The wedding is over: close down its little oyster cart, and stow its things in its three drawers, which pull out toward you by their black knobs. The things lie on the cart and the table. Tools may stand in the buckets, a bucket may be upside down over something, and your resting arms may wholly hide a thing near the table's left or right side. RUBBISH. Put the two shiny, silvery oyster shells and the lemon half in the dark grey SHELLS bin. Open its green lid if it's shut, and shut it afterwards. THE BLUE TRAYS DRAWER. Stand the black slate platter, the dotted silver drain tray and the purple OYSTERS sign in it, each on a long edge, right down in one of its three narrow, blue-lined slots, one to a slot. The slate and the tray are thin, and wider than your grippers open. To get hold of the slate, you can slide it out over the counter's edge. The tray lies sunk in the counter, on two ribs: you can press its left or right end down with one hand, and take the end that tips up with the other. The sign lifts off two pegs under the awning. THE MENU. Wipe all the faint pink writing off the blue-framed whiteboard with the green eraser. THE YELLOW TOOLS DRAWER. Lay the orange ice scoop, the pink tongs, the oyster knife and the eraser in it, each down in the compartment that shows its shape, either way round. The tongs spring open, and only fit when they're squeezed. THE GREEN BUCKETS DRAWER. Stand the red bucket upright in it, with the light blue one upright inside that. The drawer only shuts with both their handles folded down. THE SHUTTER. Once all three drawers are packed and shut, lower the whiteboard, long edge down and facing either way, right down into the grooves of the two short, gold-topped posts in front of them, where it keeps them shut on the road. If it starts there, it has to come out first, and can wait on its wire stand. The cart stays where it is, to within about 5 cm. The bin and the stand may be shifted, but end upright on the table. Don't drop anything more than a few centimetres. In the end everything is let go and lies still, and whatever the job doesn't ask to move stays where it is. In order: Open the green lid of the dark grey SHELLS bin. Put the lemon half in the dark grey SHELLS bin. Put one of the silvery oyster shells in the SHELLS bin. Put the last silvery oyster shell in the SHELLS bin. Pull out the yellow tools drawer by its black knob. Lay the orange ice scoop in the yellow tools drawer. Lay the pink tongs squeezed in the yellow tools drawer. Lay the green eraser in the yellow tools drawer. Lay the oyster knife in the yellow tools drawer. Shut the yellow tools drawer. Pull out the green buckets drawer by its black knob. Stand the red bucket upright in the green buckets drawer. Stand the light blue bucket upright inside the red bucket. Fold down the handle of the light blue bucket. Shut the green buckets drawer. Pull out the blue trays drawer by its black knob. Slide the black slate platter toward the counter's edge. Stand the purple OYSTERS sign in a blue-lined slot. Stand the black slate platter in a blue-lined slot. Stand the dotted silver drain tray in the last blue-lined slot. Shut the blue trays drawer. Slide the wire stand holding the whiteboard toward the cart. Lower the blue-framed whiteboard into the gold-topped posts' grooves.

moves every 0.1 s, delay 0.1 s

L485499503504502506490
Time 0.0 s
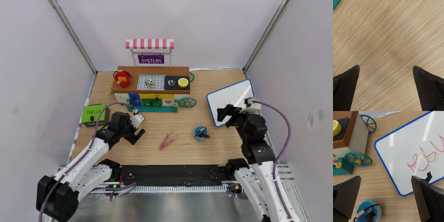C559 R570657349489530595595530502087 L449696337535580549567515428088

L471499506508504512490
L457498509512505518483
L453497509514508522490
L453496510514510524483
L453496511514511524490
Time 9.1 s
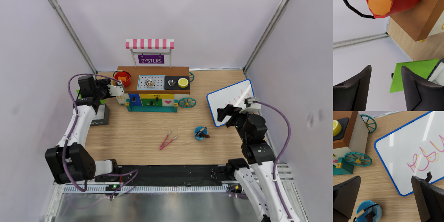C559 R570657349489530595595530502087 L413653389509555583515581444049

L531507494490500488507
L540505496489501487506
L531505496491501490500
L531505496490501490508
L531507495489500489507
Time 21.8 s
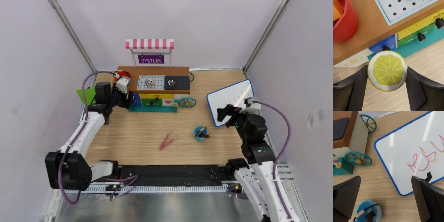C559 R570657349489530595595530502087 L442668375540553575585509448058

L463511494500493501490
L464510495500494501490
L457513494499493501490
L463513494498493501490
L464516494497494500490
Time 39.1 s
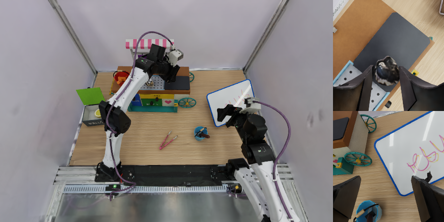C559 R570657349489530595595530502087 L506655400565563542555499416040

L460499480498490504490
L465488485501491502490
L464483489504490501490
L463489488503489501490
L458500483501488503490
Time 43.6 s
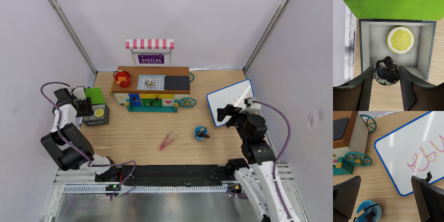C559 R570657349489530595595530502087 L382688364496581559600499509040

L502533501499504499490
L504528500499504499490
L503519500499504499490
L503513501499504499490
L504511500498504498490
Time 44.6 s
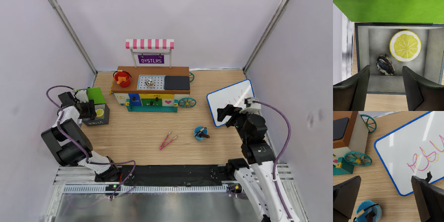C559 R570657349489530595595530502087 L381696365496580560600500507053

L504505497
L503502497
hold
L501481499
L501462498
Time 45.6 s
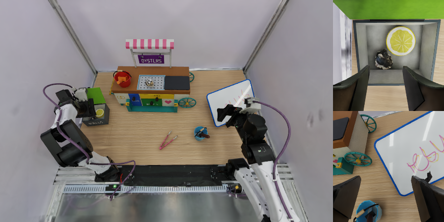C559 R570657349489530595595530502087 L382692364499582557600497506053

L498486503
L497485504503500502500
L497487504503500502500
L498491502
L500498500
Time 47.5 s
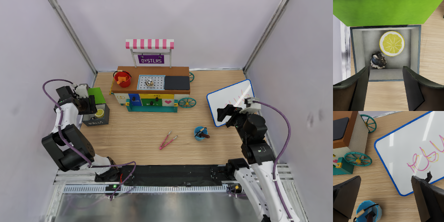C559 R570657349489530595595530502087 L390682367501577563600499501053

L536494493499496498507
L542494494498495498506
L535496493498495499500
L533495494499494499500
L532496494498493500500
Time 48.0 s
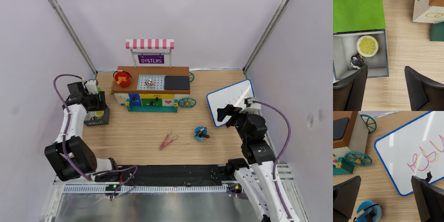C559 R570657349489530595595530502087 L403676368503576565600498498060

L538495495498493500500
L531497495498494500500
L528494497498493501507
L527491499499492501507
L535487502499492502506
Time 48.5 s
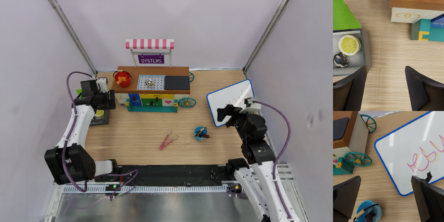C559 R570657349489530595595530502087 L417674368503576564600498498064

L528486504501493501500
L526485507501492502500
L525489508500491502500
L533488511499492503500
L526492509499492502500
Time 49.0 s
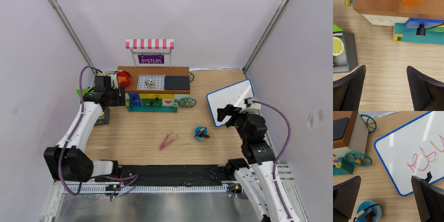C559 R570657349489530595595530502087 L432668370503576565600498498067

L524494510499492502507
L523494511499491502507
L531491516499492503505
L525493513500493502500
L523494515500493502500
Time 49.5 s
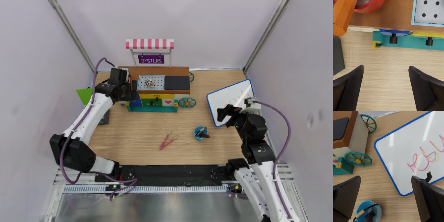C559 R570657349489530595595530502087 L446664375502576565600499498074

L521495516499493502500
L528491523500493503500
L524495518500494502500
L522497518500495502500
L520497520499495502500
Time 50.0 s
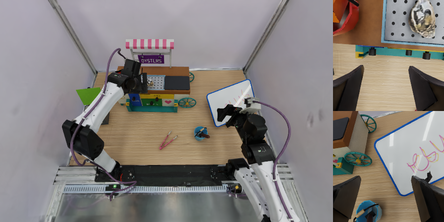C559 R570657349489530595595530502087 L458660383503576564600498498074

L523493527500495502500
L521496523500496502500
L516501517499496502500
L510502514499496502500
L509499515500496501500
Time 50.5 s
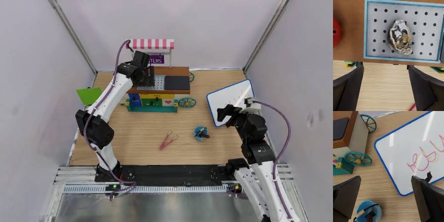C559 R570657349489530595595530502087 L467657392504576565600497498074

L509500515501496501500
L508502511500496501500
L508503509500497502500
L507503508500497502500
L507504507500497501500
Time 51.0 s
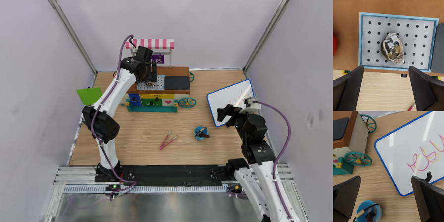C559 R570657349489530595595530502087 L469656397504575565600496498074

L506504507500497501500
L506503507500497501500
L506503506500497501500
L505504503499497501500
L503505500499497502500
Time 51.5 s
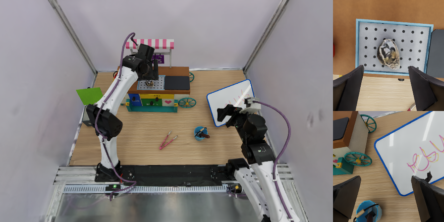C559 R570657349489530595595530502087 L471655400505575566600496498074

L503505500499497501500
L503505500500497501500
L503505501500497501500
L502505501500497501500
L500504502
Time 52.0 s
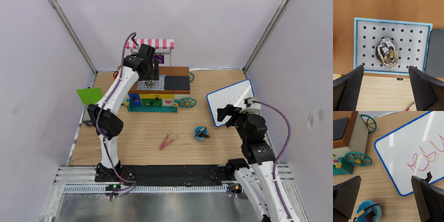C559 R570657349489530595595530502087 L472656399504576565600496498074

L498502502
L497499501
L497497501
L498497500
L499497500
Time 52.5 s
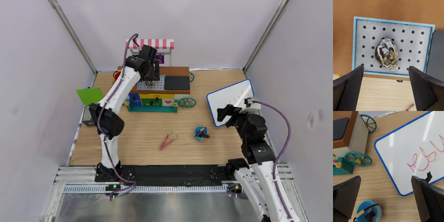C559 R570657349489530595595530502087 L472657400502576565600497501074

L499498500
L499498500
L499498500
L500498500
L500498500
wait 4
L499511504500495500500
L498523508500490500500
L498528511500490500500
L498534512500492500500
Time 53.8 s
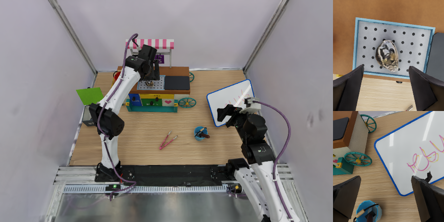C559 R570657349489530595595530502087 L471658401499575566600496505074

L499533511499495500500
L500531511499497500500
L499523510
L499520509
L499519507
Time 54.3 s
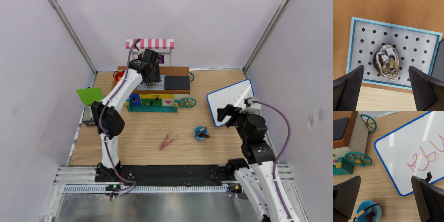C559 R570657349489530595595530502087 L472663402498575566600496508074

L499518505
L498518504
L498518503
L498518503498498501491
L498518502498498501491
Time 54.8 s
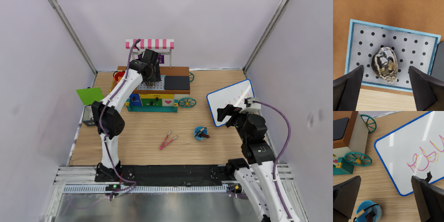C559 R570657349489530595595530502087 L472664403498574567600495508073

L498516502498498501482
L498510502499499501482
L498503502500499501482
L499498501501500500482
L499498500501500500482
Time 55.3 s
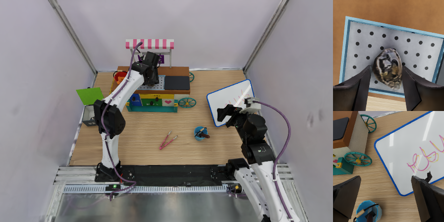C559 R570657349489530595595530502087 L472669404497576565600497509048

L499498500501500500491
L499498499500500500491
L498487498499500500491
L498476497
L498465497
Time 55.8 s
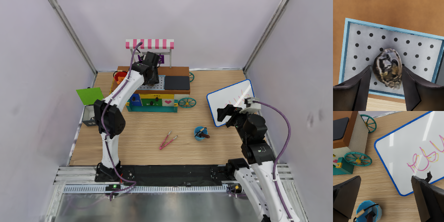C559 R570657349489530595595530502087 L472668404497576565600497509048

L499459497
L498472495
L497488492497500502490
L496502490495500502490
L497505493496500502490
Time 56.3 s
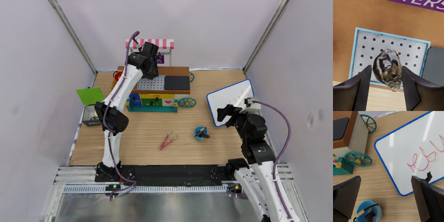C559 R570657349489530595595530502087 L472656405497574567599495509048

L499502496
L500501497
L500501498
hold
L501495500
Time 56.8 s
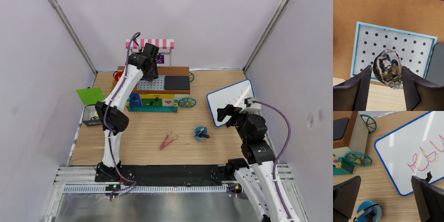C559 R570657349489530595595530502087 L472658403496577564600498509048

L501494501
L501495501
L501497501
L500498500
L500499501
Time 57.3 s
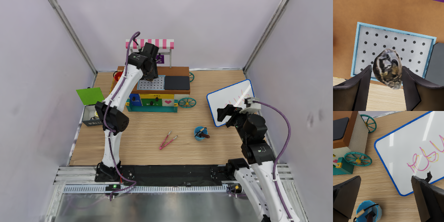C559 R570657349489530595595530502087 L472657404496576565600497509048

hold
hold
L490501489500497501490
L481502477499494501490
L471502466499492502490
L475488472503493500490
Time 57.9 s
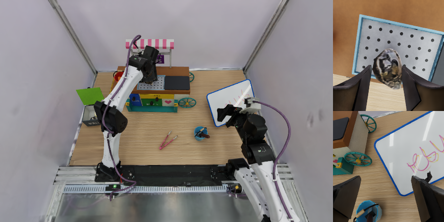C559 R570657349489530595595530502087 L469662399492579561599501512048

L472479477508491499490
L469482479509490499490
L464494473506489501490
L470496478505491501490
L469496482506491501490
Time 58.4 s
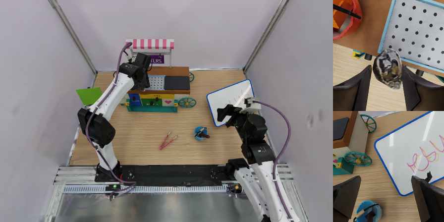C559 R570657349489530595595530502087 L458661388485578561598502522048

L466497483507491501490
L460501478507490501490
L465498482507491501490
L465497485508491501490
L465499488509491501490
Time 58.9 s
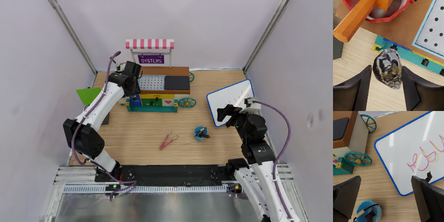C559 R570657349489530595595530502087 L444661379476574563594503533048

L458506485508491502490
L464504488507492502490
L464502491508493502490
L464502494508493502490
L458508491507493503490
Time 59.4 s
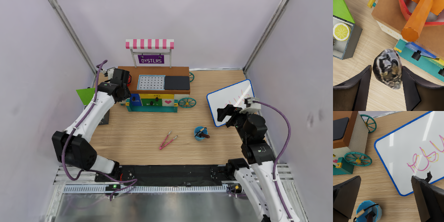C559 R570657349489530595595530502087 L432664374468570564590501543048

L463506492506494503490
L464506495506495503490
L464507497506495503490
L458511497505494502490
L465510497504496502490
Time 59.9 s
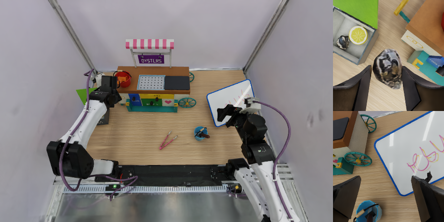C559 R570657349489530595595530502087 L414669371458566562583501556048

L468509500504497501490
L469510502504498500490
L464513502504497499490
L470512501503498499490
L471514504502499499490
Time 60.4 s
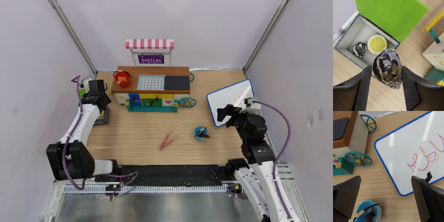C559 R570657349489530595595530502087 L400672369451564559576500564048

L472517507501499498490
L466523508499498497490
L471524506498498497490
L472525507497499497490
L474523509498499496490
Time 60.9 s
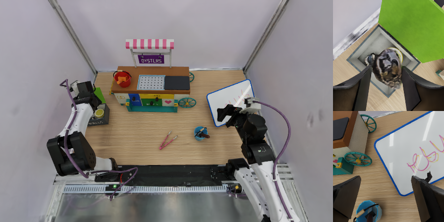C559 R570657349489530595595530502087 L385679369446566553569498573048

L469524511498498496490
L475528511499499497490
L484529513
L495528513503504499490
L501530511503505500490
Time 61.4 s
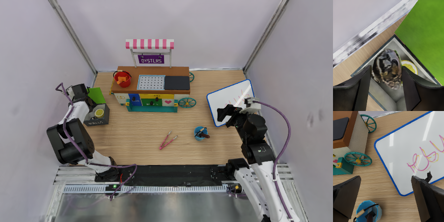C559 R570657349489530595595530502087 L376689370445570546564499577048

L503529506501504499490
L504524505501504499490
L503514504501504500490
L503508504502504500490
L504507502501504500490
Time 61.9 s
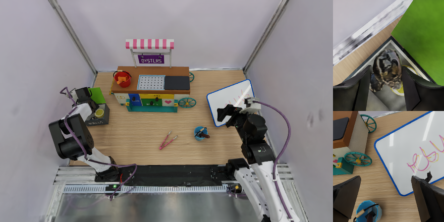C559 R570657349489530595595530502087 L375696372445569548564498577048

L504507501500504499490
L504508500499504499514
L504508499499504499514
L504507499499504499512
L504506499499503499500
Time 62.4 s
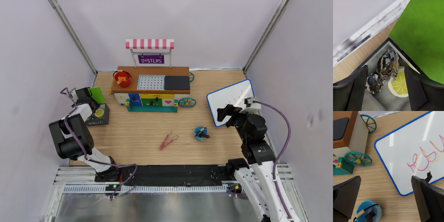C559 R570657349489530595595530502087 L376697373446568549565497576060

L502503500
hold
hold
L500480499
L501459498
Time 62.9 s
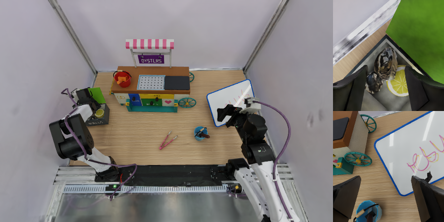C559 R570657349489530595595530502087 L377698373448569550567497574060

L501460498
L499461501
L499473499
L500485497
L500487498
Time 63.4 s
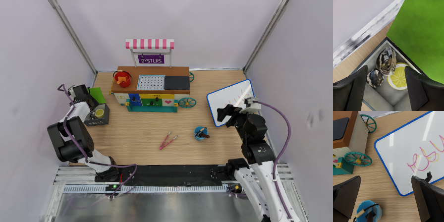C559 R570657349489530595595530502087 L377692372448570549567498574060

L499485500
L498485502
L498486502503499501500
L499490502
L499497500
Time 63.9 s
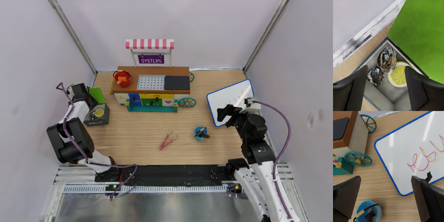C559 R570657349489530595595530502087 L377688372448569550567497574060

hold
L499502500
L500502500
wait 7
L502495502497507503500
L504489503494514506500
L506483505491521509500
L508478506490525510500
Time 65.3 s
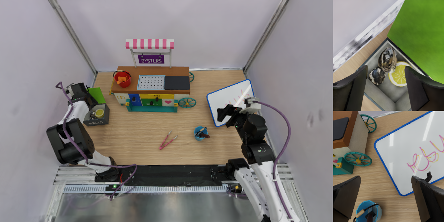C559 R570657349489530595595530502087 L376687372448569550570500571060

L511476506490528511500
L513476506489530511500
L515477507489532511500
L515478508488532511500
L515480507488532511500
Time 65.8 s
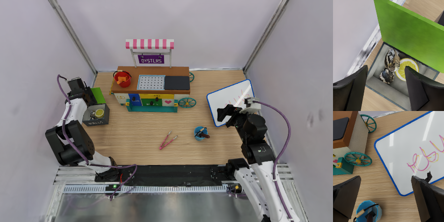C559 R570657349489530595595530502087 L377680374455570556586516549060

L515481506488532510500
L515483506488533510500
L515483507488533510500
L516484507488533510500
L516486507488533509500
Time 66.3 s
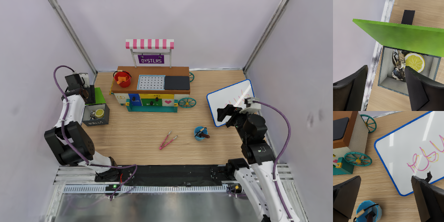C559 R570657349489530595595530502087 L379673376465573559593531518060

L516489508487533509500
L516492508486533509500
L516496508485533509500
L517500508485533508500
L517502507484533507500
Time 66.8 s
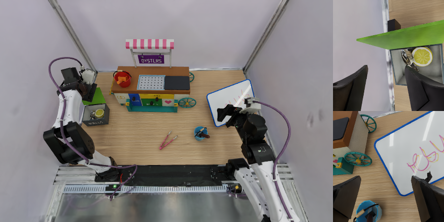C559 R570657349489530595595530502087 L380666379474576559589543484060

L517501508484532507500
L517500508485533507500
L518501508485533507500
L518503507484533507500
L517503507484533507500
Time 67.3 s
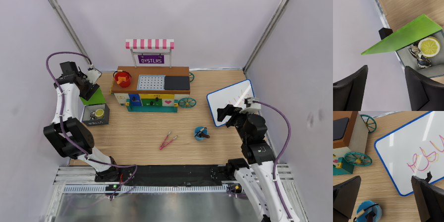C559 R570657349489530595595530502087 L382662382483583554574547452060

L518504507484533507500
L518505506484533506500
L518506506483533506500
L518506507483533505500
L519508506483531505500
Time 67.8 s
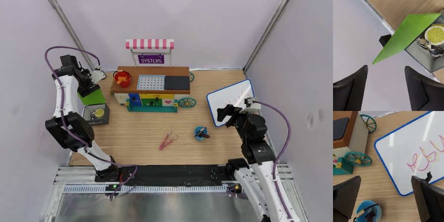C559 R570657349489530595595530502087 L383659386489589544546544423060

L519510505484530504500
L519511502486525502500
L518510502486524502500
L517510503487523502500
L517510504487523502500
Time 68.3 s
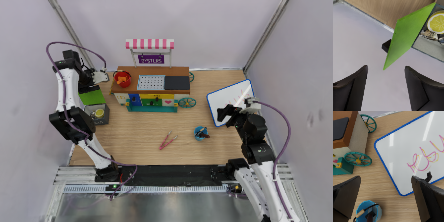C559 R570657349489530595595530502087 L384659389492593536525536410060

L516511501489518500500
L514512498491513499500
L512511496493509498500
L512510496494507498500
L511509498495506497500
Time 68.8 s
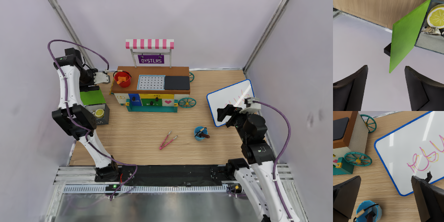C559 R570657349489530595595530502087 L386659390494595530512531406060

L511509498496505497500
L510508499496504497500
L508507500497503497500
L506505500498502498500
L503502500
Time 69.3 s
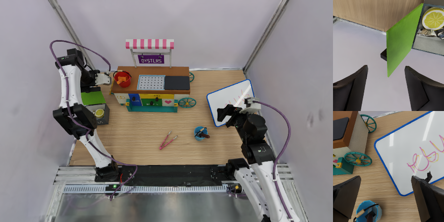C559 R570657349489530595595530502087 L388661390496596526508526404060

hold
hold
hold
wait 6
L499513504
L499527509
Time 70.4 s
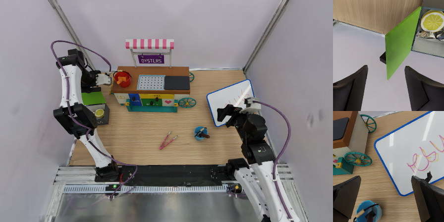C559 R570657349489530595595530502087 L388662390497597526508526404060

L499529504501499500491
L500520501503499501491
L501503489507499502482
L501489479511499502482
L501485469518499503482
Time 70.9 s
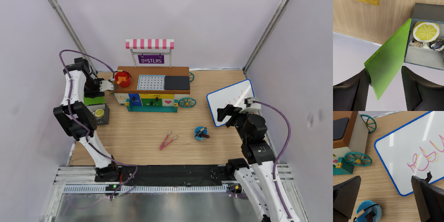C559 R570657349489530595595530502087 L390674387499598522508522403045

L500487466524499503491
L499497467529499504500
L495502474532499504500
L493507483534500505500
L493510489535500505500
